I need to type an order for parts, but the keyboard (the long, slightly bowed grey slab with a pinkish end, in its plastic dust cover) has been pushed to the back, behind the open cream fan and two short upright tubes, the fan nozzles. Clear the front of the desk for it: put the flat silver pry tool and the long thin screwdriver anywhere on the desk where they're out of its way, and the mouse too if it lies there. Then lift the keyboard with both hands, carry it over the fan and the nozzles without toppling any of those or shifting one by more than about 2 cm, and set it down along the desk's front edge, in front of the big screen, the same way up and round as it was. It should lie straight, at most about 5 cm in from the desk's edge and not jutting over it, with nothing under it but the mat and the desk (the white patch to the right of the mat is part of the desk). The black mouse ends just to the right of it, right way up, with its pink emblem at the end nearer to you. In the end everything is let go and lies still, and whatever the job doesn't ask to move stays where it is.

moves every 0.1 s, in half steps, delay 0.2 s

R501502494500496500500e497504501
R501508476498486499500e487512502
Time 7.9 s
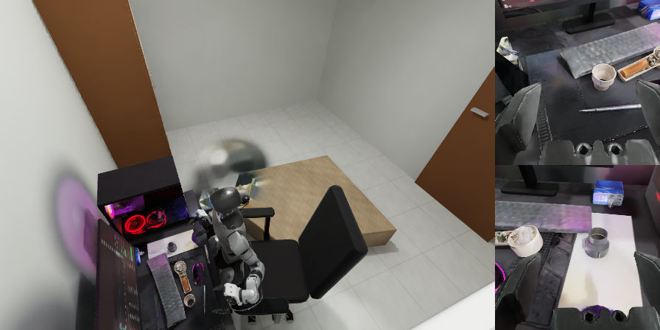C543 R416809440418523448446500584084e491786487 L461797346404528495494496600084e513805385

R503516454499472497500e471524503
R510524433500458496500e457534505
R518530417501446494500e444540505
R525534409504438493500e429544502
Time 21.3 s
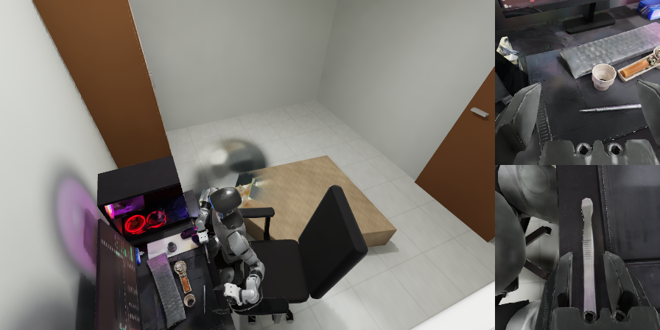C543 R440841423523571434405501468028e442790493 L461797346404528495494496600084e513805385

R499506502502500501494
R501506503
R501506503
R501506503
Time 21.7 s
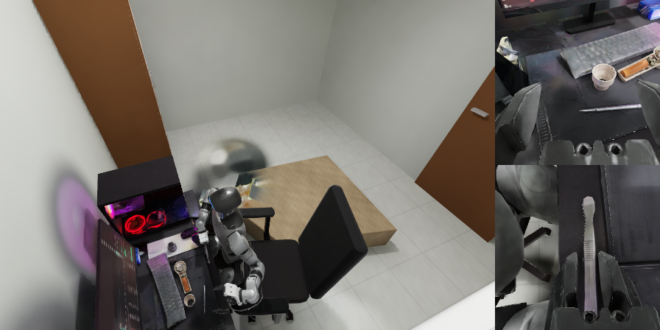C543 R440842423524571433406500467018e443791492 L461797346404528495494496600084e513805385

R500506504503502499482
R500504504503502499482
R498504504503502499490
R498504504503502499490
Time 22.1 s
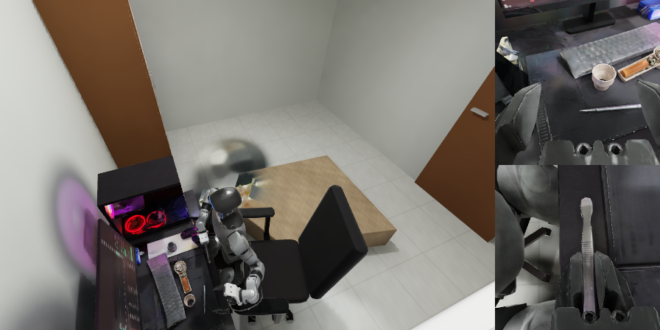C543 R441842423524570433406500467011e443791492 L461797346404528495494496600084e513805385

R498504504503502499490
R498492504
R498480504
R502448501
R509418496
R514430487494498499490
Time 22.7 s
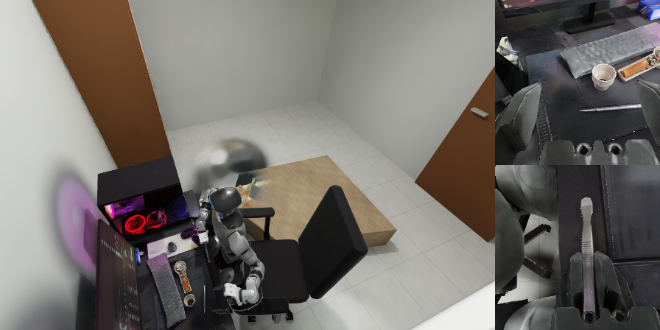C543 R440841424522573435405501468011e442790493 L461797346404528495494496600084e513805385

R511460488494498499490
R506482489494498499490
R503486490494496499490
R503488490494496499490
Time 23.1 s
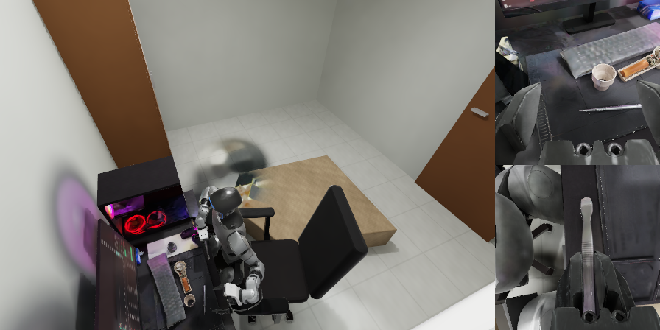C543 R441833424522574436405501469011e441787494 L461797346404528495494496600084e513805385

R505488491494496499490
R504490493
R503492495
R501496498
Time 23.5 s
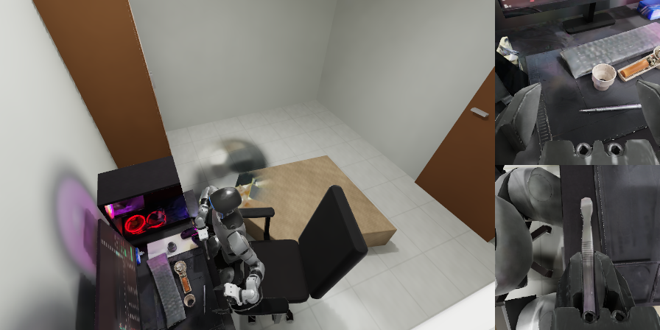C543 R441832423522573435405500469011e441787494 L461797346404528495494496600084e513805385

hold
hold
hold
hold
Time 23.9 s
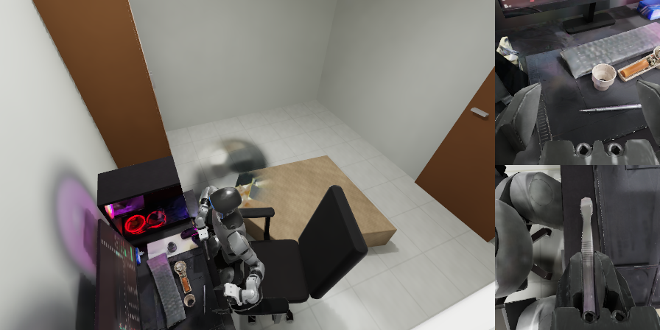C543 R441832423522572434405500468011e441787494 L461797346404528495494496600084e513805385

R476496503500512500490
R452492506500522500490
R427490510500532500490
R418490511500538500490
R432492510502532501490
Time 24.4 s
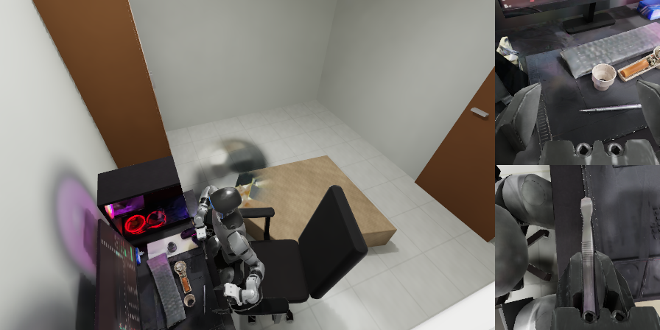C543 R436830423518571432403500474011e441786495 L461797346404528495494496600084e513805385

R431492511503534499490
R424490512500536500490
R436492510500530500490
R437492512500532500490
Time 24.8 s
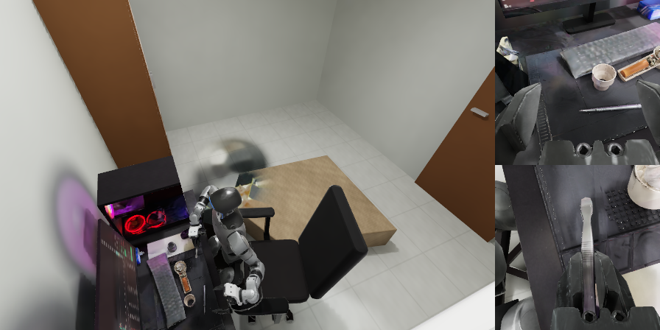C543 R424829425505572431400501494011e441786495 L461797346404528495494496600084e513805385

R429492515502538501490
R423492519502546501490
R423494523502548501490
R426496525500548500490
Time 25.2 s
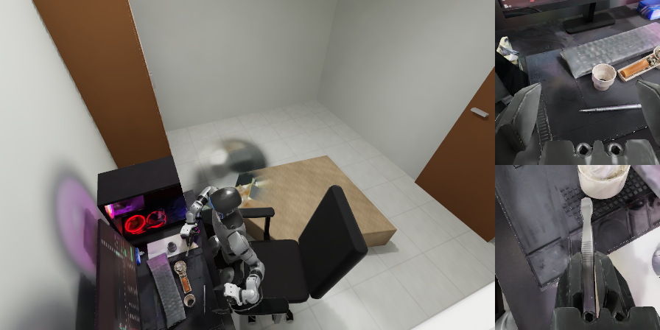C543 R413827427491572431401501514011e440787494 L461797346404528495494496600084e513805385

R428496526502548501490
R433496529502548501490
R437498530502546501490
R440500532502546501490
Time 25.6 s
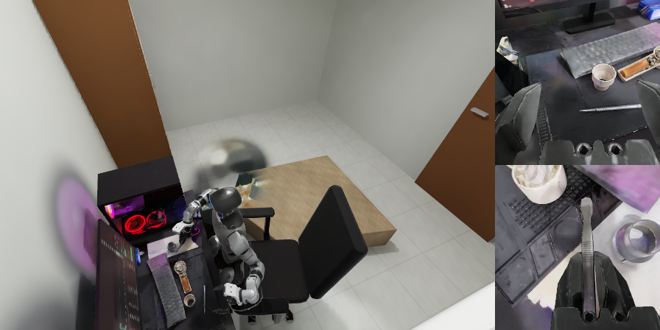C543 R402827430473572436409501541011e441790491 L461797346404528495494496600084e513805385

R442500533502548501490
R447502533502548501490
R450502535502548501490
R452502536502546501490
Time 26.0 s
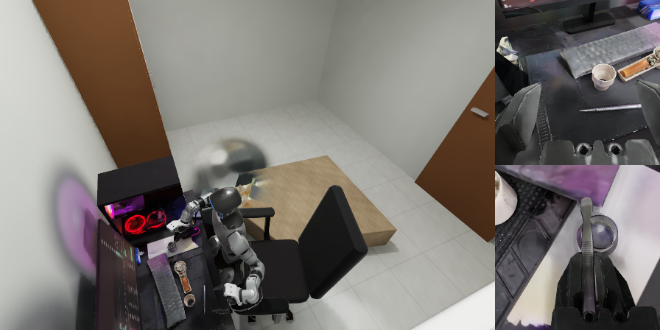C543 R392827434456572446423502564011e441794487 L461797346404528495494496600084e513805385

R452502536502546501490
R452504536503546499490
R455504535503546499490
R457510536503546499490
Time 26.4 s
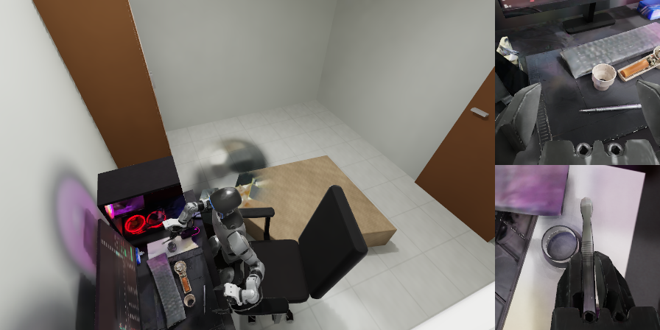C543 R384827439443572459443502582011e442799481 L461797346404528495494496600084e513805385

R456514538504546500490
R460534533504536500490
R467552525504526500490
R476566517504514502490
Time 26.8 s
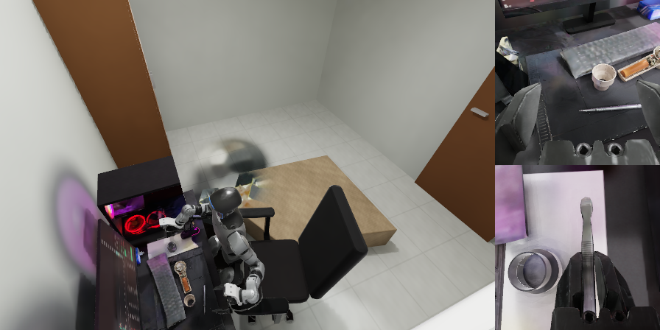C543 R377829443436572475467503594011e441802474 L461797346404528495494496600084e513805385

R486572506
R491554500
R496534498
R502518496503498499516
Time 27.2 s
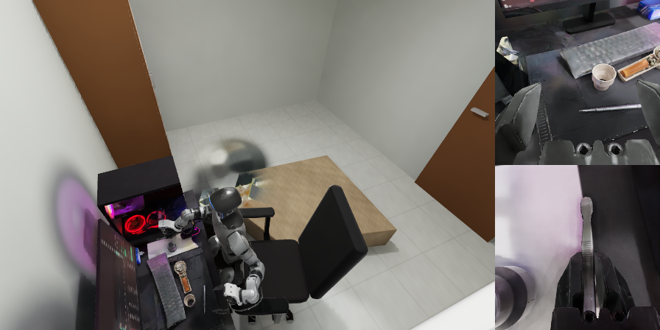C543 R373840447433572483477501597011e441802473 L461797346404528495494496600084e513805385

R508516497505498496516
R510516498505498496512
R510516503505498494500
R510516503505498494500
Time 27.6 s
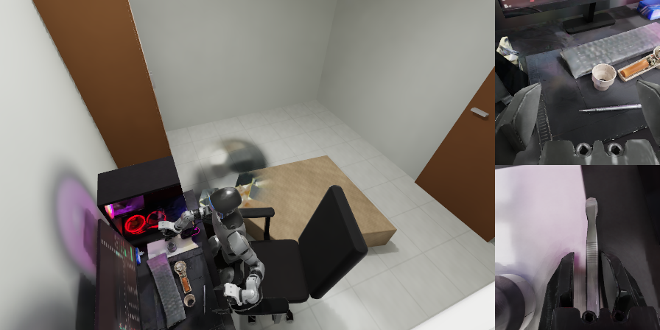C543 R371841446431570481476503597025e441802472 L461797346404528495494496600084e513805385

R512516504505498494500
R512514504505500496500
R510500503503500495500
R510488503503500495500
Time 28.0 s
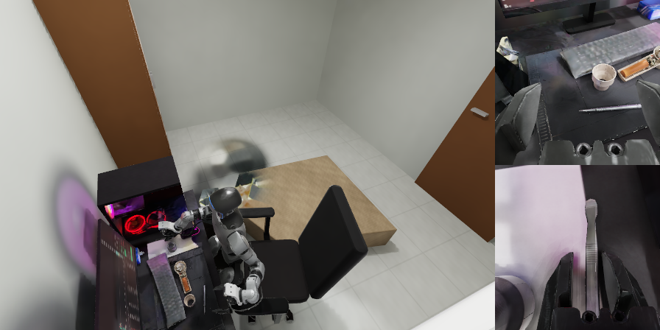C543 R371841446431570481476502597026e441802472 L461797346404528495494496600084e513805385

R508460502
R503432499
R489406487
R479396476
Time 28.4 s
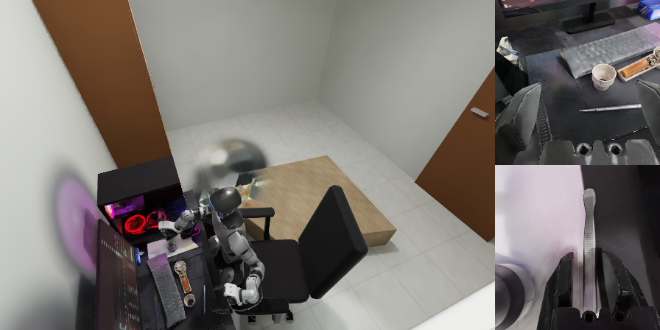C543 R374839447435574484476500597026e440802472 L461797346404528495494496600084e513805385

R484430483
R494468490
R497488496
R494488495
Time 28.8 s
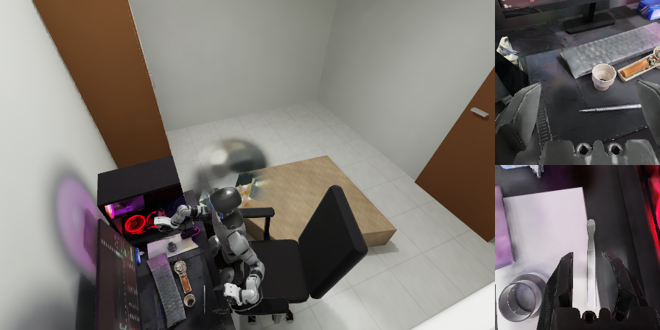C543 R372826445434574484476500597026e436800469 L461797346404528495494496600084e513805385

R493486492497498505500
R493486492497498505500
R493488492
R496492495
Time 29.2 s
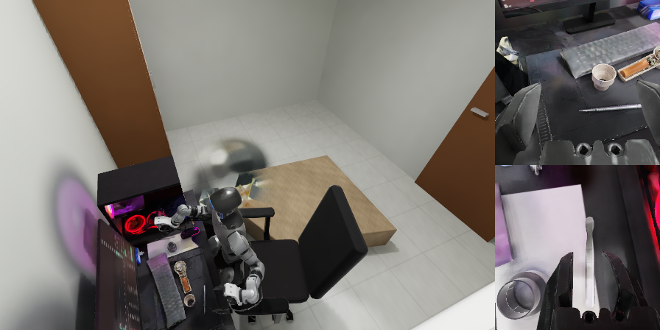C543 R372826445434574484476500597026e436800469 L461797346404528495494496600084e513805385

R496496498
hold
hold
hold
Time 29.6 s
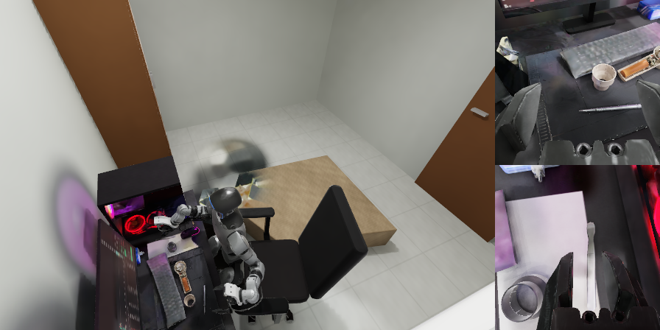C543 R371825444433572483475500597026e435800469 L461797346404528495494496600084e513805385

hold
L497500501e499500497
L489500503499508502500e497500494
L475498509496516503500e491500486
L461498514495524504500e487500477
L450498522494532503500e483498471
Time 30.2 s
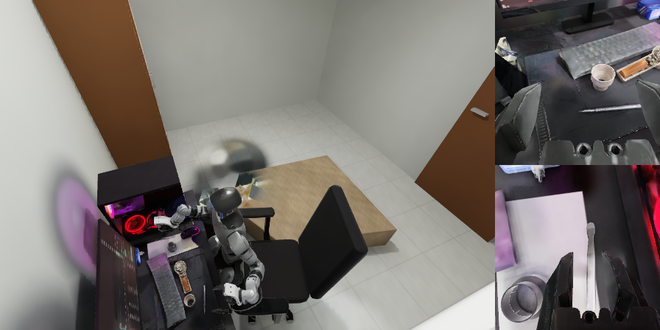C543 R371825444433572483475500597026e435800469 L460797346404527497496496600084e512805385

L442500529491538504500e479498467
L436502537489544503500e476496463
L434504545487550502500e472492458
L433508551487554500500e469488455
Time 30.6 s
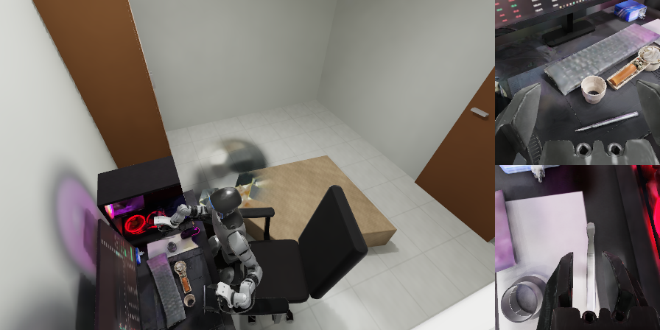C543 R371825444433572483475500597026e435800469 L451796350404525514515501599084e509804379

L437512557485556499500e468486454
L442518560482558495500e466482453
L448524561480558494500e464478452
L459530558478558491500e463474454
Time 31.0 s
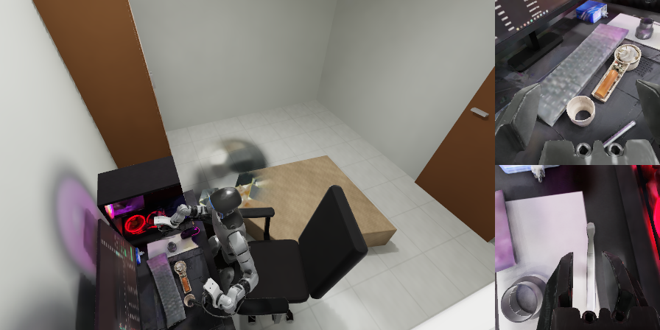C543 R371825444433572483475500597026e435800469 L439797358413527542545510589084e504802371

L470538554477556488500e466470457
L481544546476554485500e468466458
L492550537475550483500e470464462
L503552524473546482500e471462465
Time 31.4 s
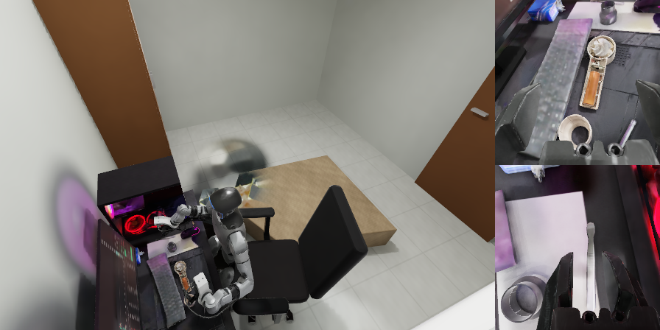C543 R371825444433572483475500597026e435800469 L431802368434540563573517566084e497797363

L512552511472540481500e475462469
L519550498473536479500e478460473
L525548486473532479500e481460476
L531544475474526480500e484462478
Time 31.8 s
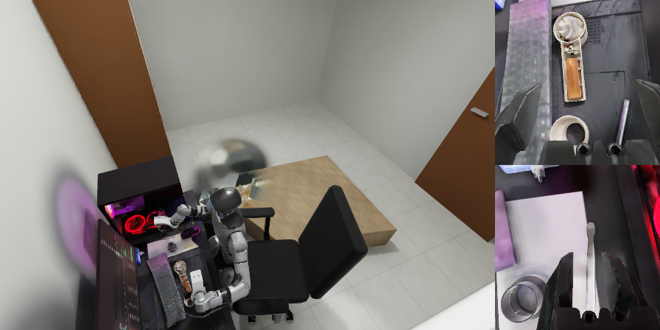C543 R371825444433572483475500597026e435800469 L432812372459559570590516540084e493791357

L534538468476522481500e489464483
L535530464478518482500e490466484
L531522462480514483500e491468486
L528516463482510486500e494472490
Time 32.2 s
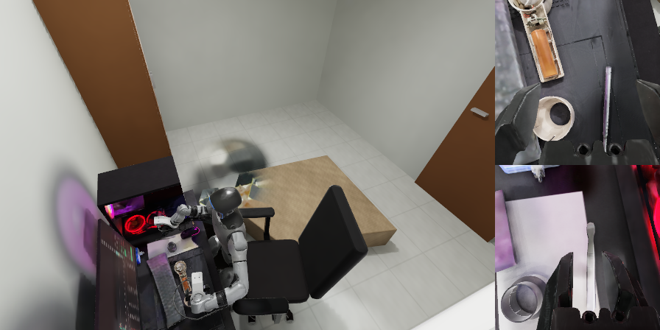C543 R371825444433572483475500597026e435800469 L438820368479574564597508523084e490784353

L524510467487508491500e497478492
L517504473490504493500e498484495
L507498481495502497500e497488496
L500494487e499492497
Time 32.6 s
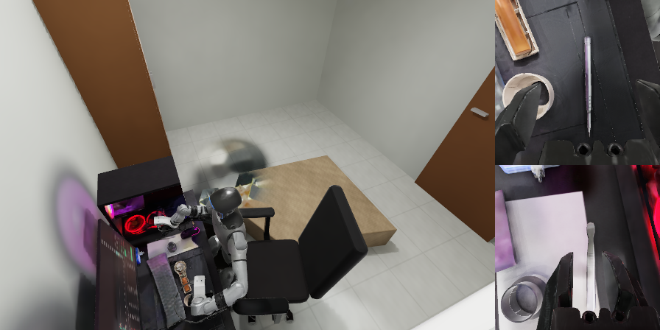C543 R371825444433572483475500597026e435800469 L444824362492582557599500515084e489780351

L496492491
L490488493
L490488493497498505500
L490488493497498505500
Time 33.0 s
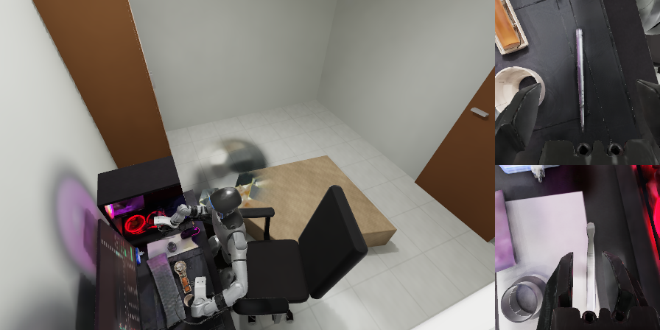C543 R371825444433572483475500597026e435800469 L446825361494582556599497514084e489779351

L491492495
L492494498
L495496497
hold
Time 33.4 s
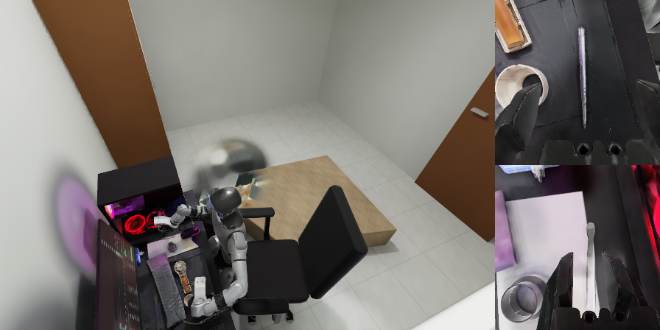C543 R371825444433572483475500597026e435800469 L445824361493583556599499514084e489778351

hold
hold
hold
L504518505500500500460
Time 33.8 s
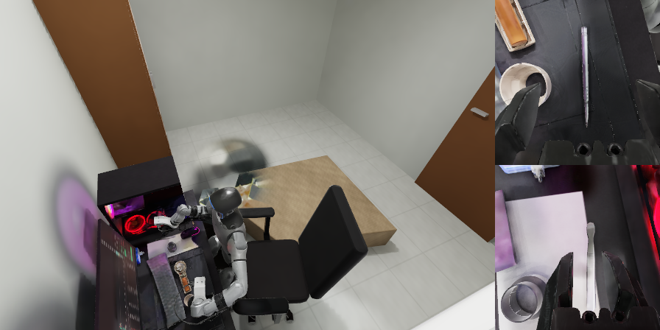C543 R371825444433572483475500597026e435800469 L445824360492583555599499514084e489778351

L506534510500498500460
L506556510500498500460
L502568510498500499476
L499568506498502499488e476520508
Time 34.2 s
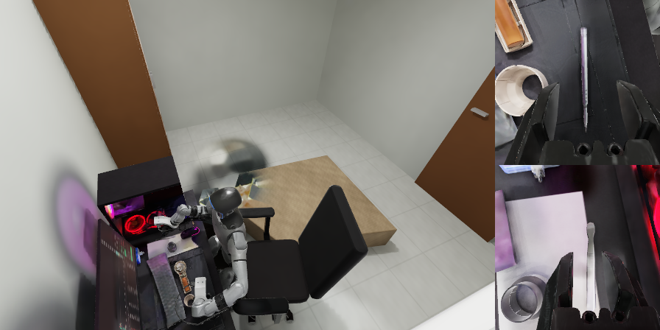C543 R371825444433572483475500597026e435800469 L445827361491582556599500516045e489780351

L500564504e474516507
L505544503
L506534505
L507528499
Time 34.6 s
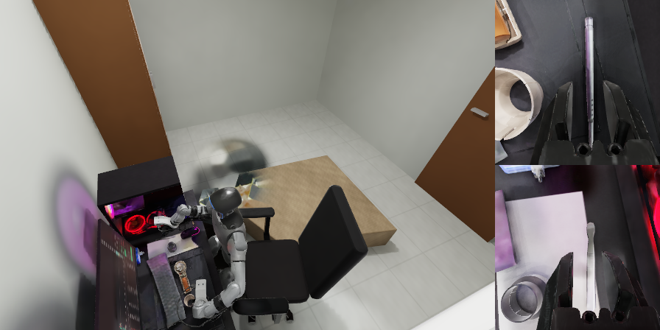C543 R371825444433572483475500597026e435800469 L444837363491583556599501516027e486783353

L504522500499502497474
L505512498497502496474
L505508498497500496488
L509508500497502496494
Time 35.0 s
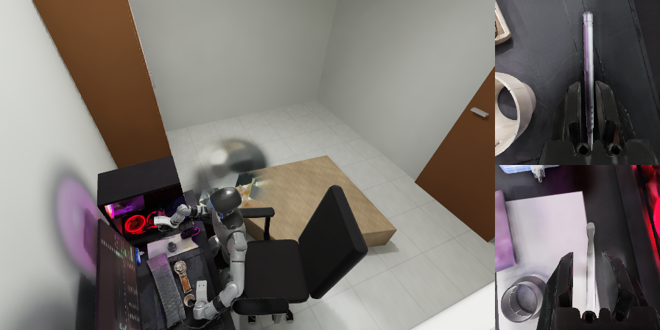C543 R371825444433572483475500597026e435800469 L444841363491582556599500515010e484785354

L509508500499502497494
L509508500499502497494
L509496500
L508482502
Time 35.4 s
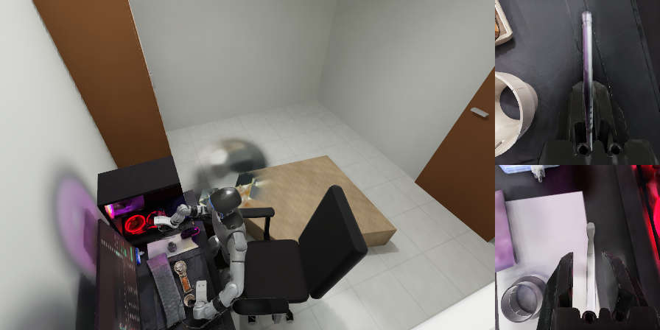C543 R371825444433572483475500597026e435800469 L443841363490582556599501515007e484785354

L509468500
L504456500
L499466502e510472489
L495480504e504482493
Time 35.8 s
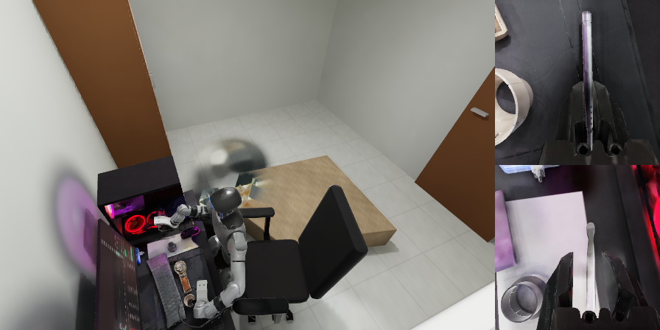C543 R371825444433572483475500597026e435800469 L445838362493584554599499515007e486783353

L496492507
L497496505
L496494503
L497494501
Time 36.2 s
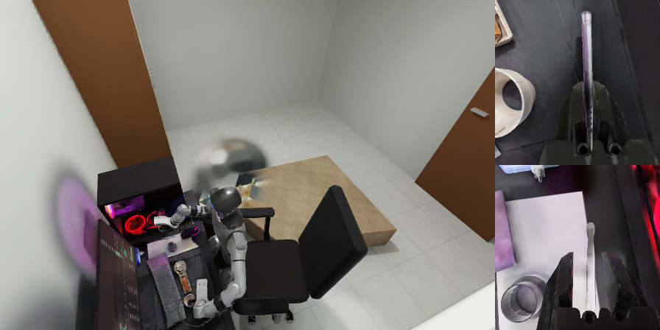C543 R371825444433572483475500597026e435800469 L446836362493583555599498515007e487780352

L497496501
L497498501
hold
hold
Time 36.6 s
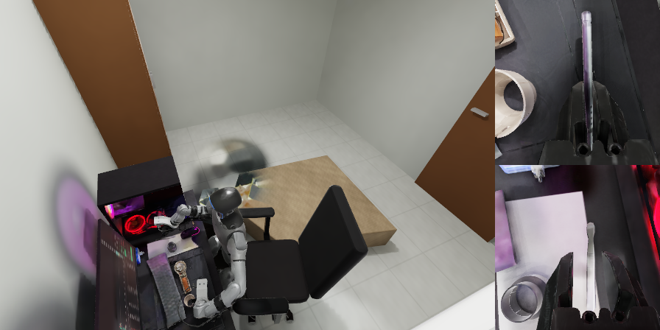C543 R371825444433572483475500597026e435800469 L446835363493583556599499515007e487780351

L504498488500488500494
L512498477500476500494
L518496466500464500494
L518496462500460500494
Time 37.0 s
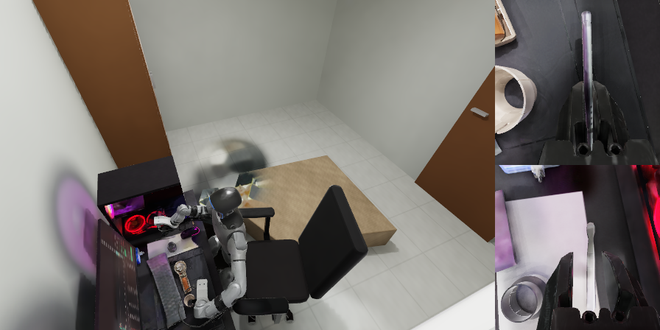C543 R371825444433572483475500597026e435800469 L446835361490583555598499519007e488780351

L513496462500458500494
L510496463499456502494
L508496463499456502494
L506496463501454503494
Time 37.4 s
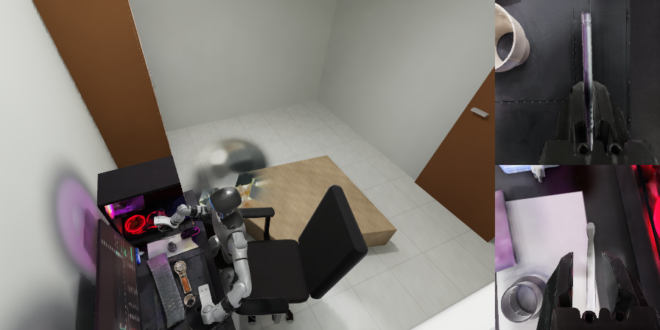C543 R371825444433572483475500597026e435800469 L450835355478583551591499542007e494776351

L501498464502454501494
L501500464500454500494
L498500465500456500494
L499500468500456500494
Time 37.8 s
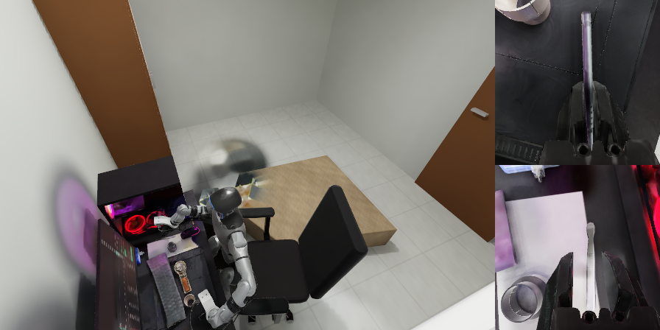C543 R371825444433572483475500597026e435800469 L451835348464583543576499565007e499773351

L496502469500454500494
L496502469498454499494
L493504469498454499494
L493504469501454498494
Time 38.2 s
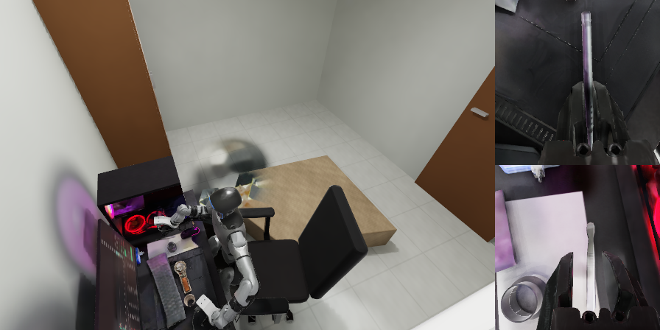C543 R371825444433572483475500597026e435800469 L451835343454583532556499583007e501771352

L496506469501454498494
L498508465499454497494
L501522464499462497494
L501534462499468497494
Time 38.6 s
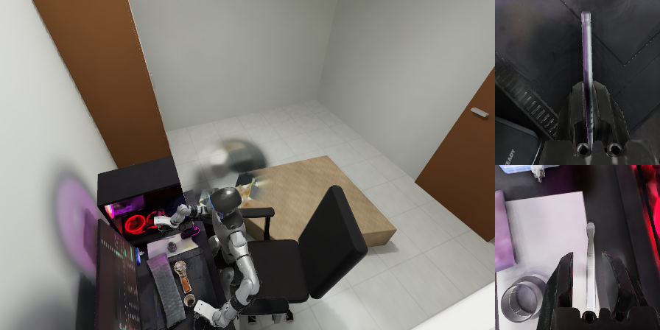C543 R371825444433572483475500597026e435800469 L449836338447583518531499595007e502770352

L504534471498480499494
L507526481496490498494
L507514490497498496520
L507510495497500496520
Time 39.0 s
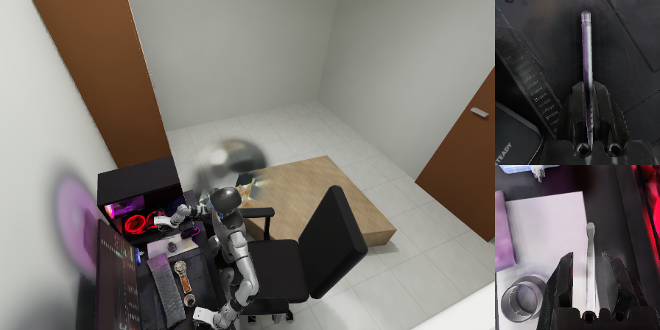C543 R371825444433572483475500597026e435800469 L448840334444582509514499599007e501774352

L510508498498500495514
L509508500
L509508500
L510508498
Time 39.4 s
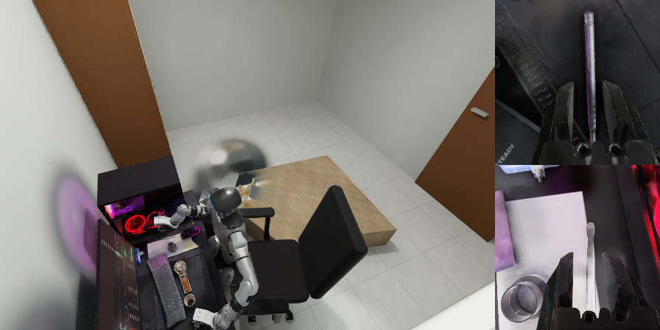C543 R371825444433572483475500597026e435800469 L448841333443582508513499599025e501775352

L510508498
L509496500
L509484500
L515454506
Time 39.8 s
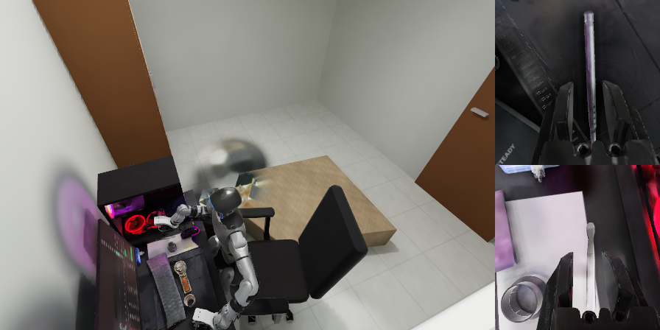C543 R371825444433572483475500597026e435800469 L448841333444583508513500599025e501774352

L512426511
L499438511501500507500
L483466511503502511500
L482486504502500510500
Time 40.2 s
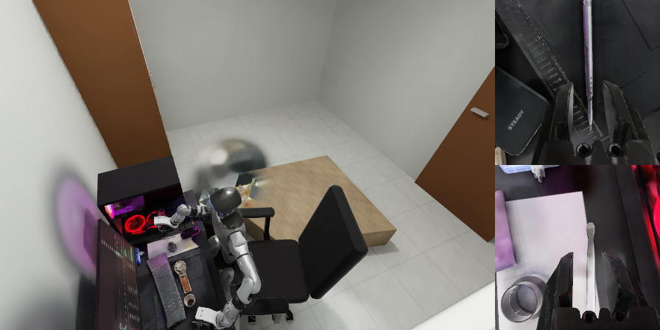C543 R371825444433572483475500597026e435800469 L454834332449586506513500599025e504767352

L488488498501500507500
L490490497
L488490496
L492492498
